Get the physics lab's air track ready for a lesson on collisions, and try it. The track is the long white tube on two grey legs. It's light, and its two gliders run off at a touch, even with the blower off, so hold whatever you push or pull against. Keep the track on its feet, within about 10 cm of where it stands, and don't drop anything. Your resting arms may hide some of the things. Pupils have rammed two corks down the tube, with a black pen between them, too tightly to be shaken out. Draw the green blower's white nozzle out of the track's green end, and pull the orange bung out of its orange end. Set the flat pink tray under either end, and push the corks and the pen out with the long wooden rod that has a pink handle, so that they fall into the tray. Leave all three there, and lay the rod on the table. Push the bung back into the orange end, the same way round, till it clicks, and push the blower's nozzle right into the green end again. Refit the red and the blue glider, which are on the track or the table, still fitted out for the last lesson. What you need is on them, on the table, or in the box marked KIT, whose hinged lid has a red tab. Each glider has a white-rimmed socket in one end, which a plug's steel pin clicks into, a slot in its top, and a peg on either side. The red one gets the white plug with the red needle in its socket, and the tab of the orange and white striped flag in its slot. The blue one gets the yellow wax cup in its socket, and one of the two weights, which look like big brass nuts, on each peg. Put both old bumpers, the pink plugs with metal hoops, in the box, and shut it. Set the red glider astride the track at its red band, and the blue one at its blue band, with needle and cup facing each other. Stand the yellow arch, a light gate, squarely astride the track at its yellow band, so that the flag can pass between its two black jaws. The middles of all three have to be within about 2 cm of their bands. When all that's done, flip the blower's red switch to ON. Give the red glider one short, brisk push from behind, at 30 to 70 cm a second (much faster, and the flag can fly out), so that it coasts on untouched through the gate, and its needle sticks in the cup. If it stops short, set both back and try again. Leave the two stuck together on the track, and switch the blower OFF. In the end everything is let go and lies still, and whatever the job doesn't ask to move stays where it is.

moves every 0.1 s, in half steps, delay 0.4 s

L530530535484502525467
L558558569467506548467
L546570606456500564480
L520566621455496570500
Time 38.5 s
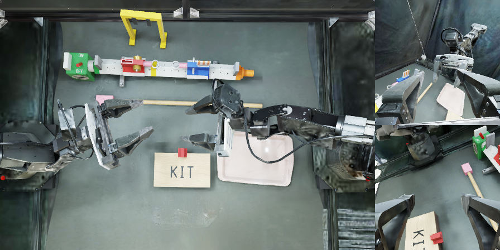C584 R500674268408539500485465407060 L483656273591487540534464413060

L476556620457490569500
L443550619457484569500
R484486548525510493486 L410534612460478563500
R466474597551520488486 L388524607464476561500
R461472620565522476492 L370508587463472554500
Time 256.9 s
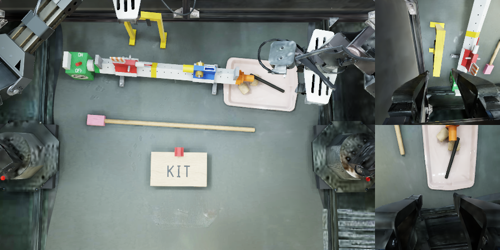C584 R569674295491600500484499401039 L470678341500600499500499400041

L499488498
L499488498
L499488498
L499488498
L500488497
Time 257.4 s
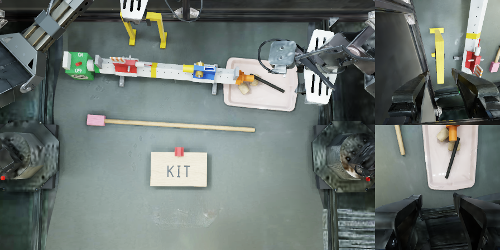C584 R569674295491600500484498401039 L473679341500600499491499400041

L499488498
L500490500
L500496500
hold
hold
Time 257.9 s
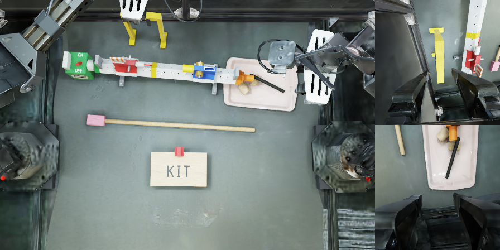C584 R569674295492600500484498401039 L473679341500600499490499400041

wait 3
L502520499
L502538499
L500548497
L500550497
L500532497
L502518496
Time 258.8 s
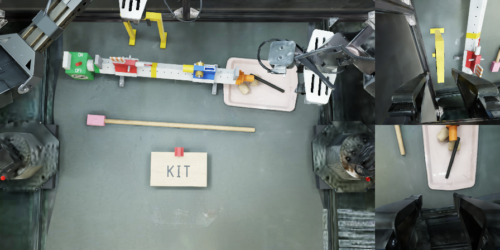C584 R569674295492600500484498401039 L473679342501600500490500400041

L499506496
L499506496
L498504497498498501460
L499504498498498501460
L499502498498500501473
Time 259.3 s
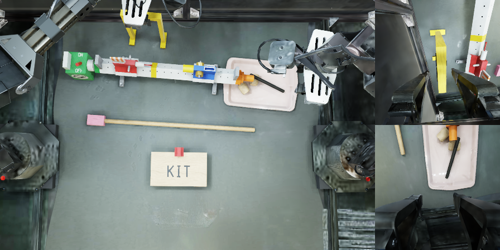C584 R569674295492600500484498401039 L473686342501600500490500400041

L499502498498500501484
L500502497499500498484
L500502497500500500484
L500504497
L502504499
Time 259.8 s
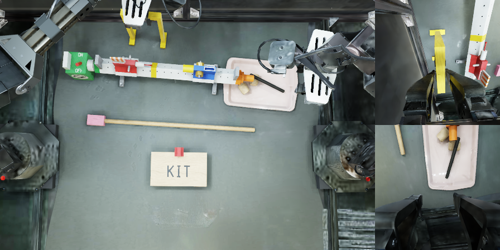C584 R569674295492600500484498401039 L473686341501600500490500400016

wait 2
L500464500
L502428499
L503398498
L504394492
L504402466500512500490
L508408441500524500490
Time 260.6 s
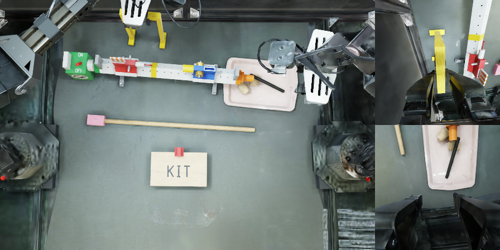C584 R569674295492600500484498401039 L473683341500600500490500400016

L511412413500542500490
L514402393500554497490
L514408393502568496490
L511420403502574496490
L511446423502576496490
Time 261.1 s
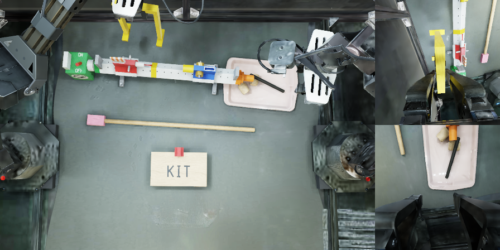C584 R569674295492600500484498401039 L473662334499600498481498402016

L510462437502576496490
L508478451502578499490
L507488457500578500490
L509510475500576500490
L508526494500576500490
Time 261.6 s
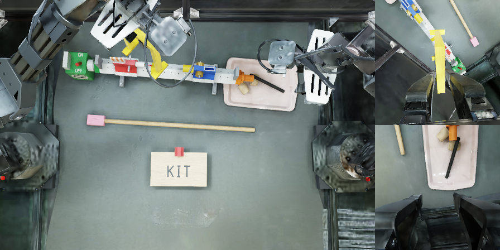C584 R569674295492600500484498401039 L477647312500600499432499427016

L505558524500572500490
L504582548500570500490
L497598552502542499490
L494606548501516502490
L493602530
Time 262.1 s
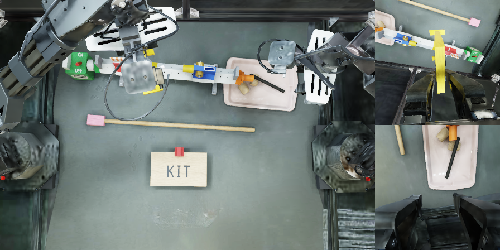C584 R569674295492600500484498401039 L479648305500600499402500482016

L495598516
L494592512
L491588512
L494568512
L494552512
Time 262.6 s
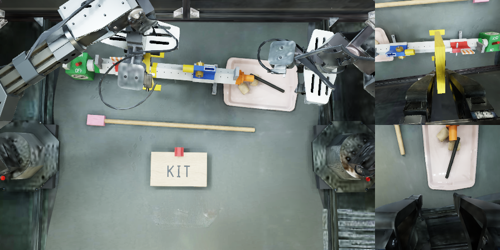C584 R569674295492600500484498401039 L480669311499600499400499508016

L493530513
L493516513
L493506513
L493506513
L493506513
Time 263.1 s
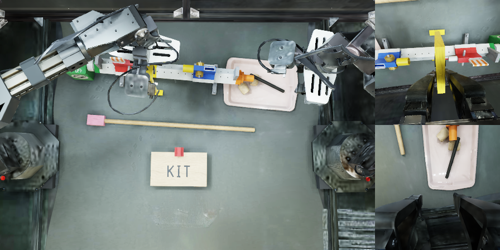C584 R569674295492600500484498401039 L480684311500600499400500508016

L491504512
L495504509
L496504505
L500504503
hold
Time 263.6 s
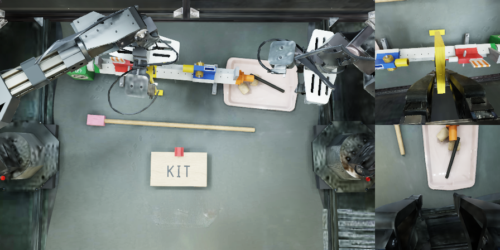C584 R569674295492600500484498401039 L480685311500600500400500508016

hold
L500506500
L500506500
L500504500
L500504500
L498504501500500500519
L498504501500500500519
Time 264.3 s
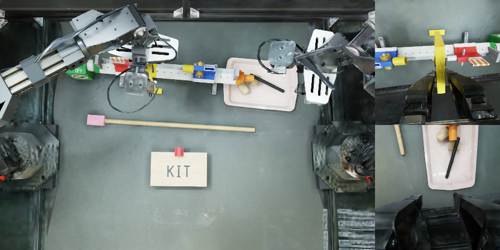C584 R569674295492600500484498401039 L479686312500600500400500508016

L499502498500500500515
hold
hold
hold
hold
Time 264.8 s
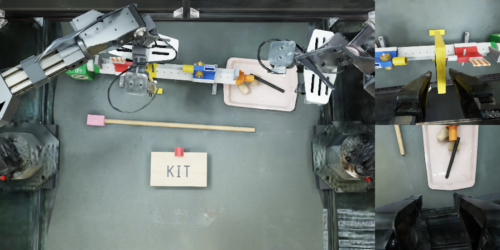C584 R569674295492600500484498401039 L479686312500600500400500508032

L500464500
L497430502
L466442511500468497500
L433474518499438496500
L401506523500414493500
L386528519497402492500
L381536513497400492500
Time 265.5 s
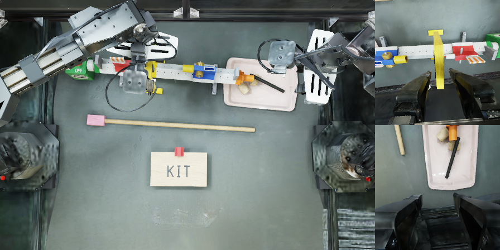C584 R569674295492600500484498401039 L478682312499600499400499505033

L382538507497400492500
L384540501495400494500
L386540497495400494500
L387542491495400494500
L388542485495398494500
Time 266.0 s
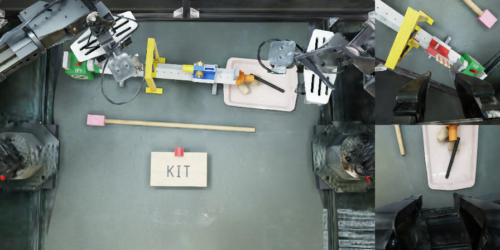C584 R569674295492600500484498401039 L456685316503600498420501440033

L430528491498436497500
L471514495499474498500
L499506496
L506502498
L505502496
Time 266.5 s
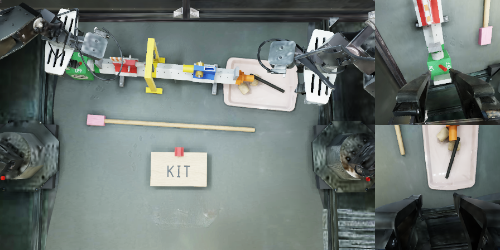C584 R569674295492600500484498401039 L430694315509600499485500401033

L506502498
L506502498
hold
hold
hold
hold
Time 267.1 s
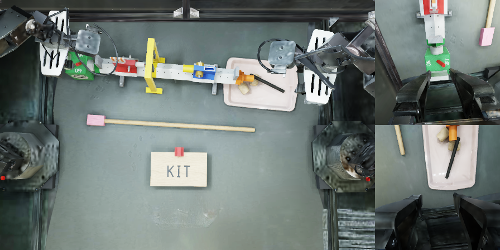C584 R569674295492600500484498401039 L428695315509600499492500400033

hold
hold
L484506502500498500525
L468510504500496500525
L457510510500494500514
L450508513
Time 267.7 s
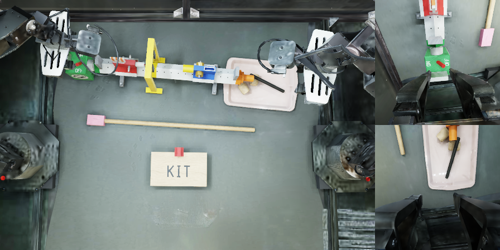C584 R569674295492600500484498401039 L428695315509600499492500400033

L465516510
L476526505
L487534503
L491540502
L494528502
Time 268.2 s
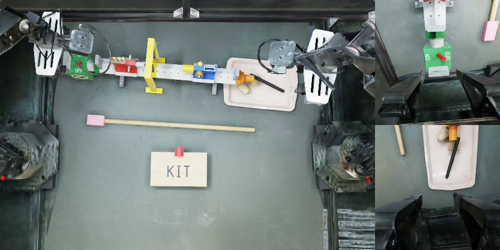C584 R569674295492600500484498401039 L422698315509600499494499400058

L494514505
L492504503
L492502503
L492502503500498500460
L494502502500500500460
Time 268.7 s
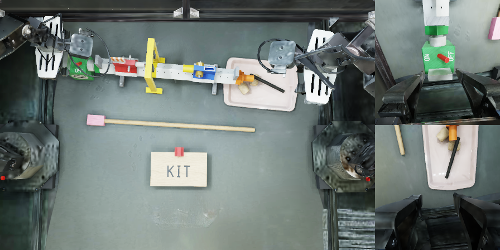C584 R569674295492600500484498401039 L421703316509600500495500400058

L494500502500498500460
L496502501500500500460
L494502502500500500460
L496500501
hold
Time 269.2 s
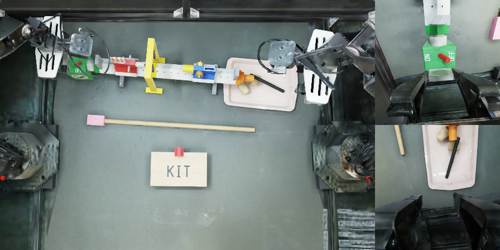C584 R569674295492600500484498401039 L421704316509600500495500400044

L496500501
hold
hold
L496500501
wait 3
L500502500
L501500502
L503500500
L504500499
L507500500
L506502498
L504502499
L504500499
L504500499
L506500498
L504500499
hold
hold
L506500501
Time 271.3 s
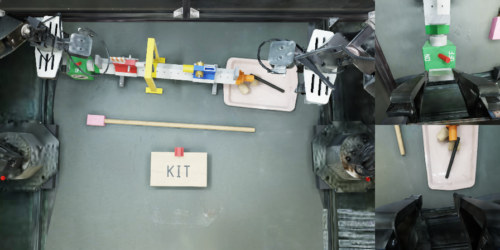C584 R569674295492600500484498401039 L421704316510600499495500400044

L507498500
L508496501
L511496501
L510498500
L510498500
L507498500
L510498500
L510498500
